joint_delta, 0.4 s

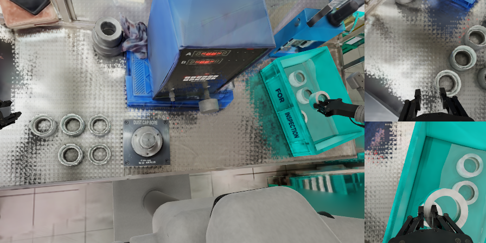R joints 50 107 -60 -88 54 30 58, 362 -529 163, 44 27 -86, 53 -85 1, 13. L joints -58 98 68 -82 -49 11 -69, 374 482 129, 39 -50 -77, -79 -62 0, 33. Camera 172 203 866, 19 -27 -94, -9 -96 25

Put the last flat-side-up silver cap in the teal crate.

R468337523674345349610487 L500500500500500500500501
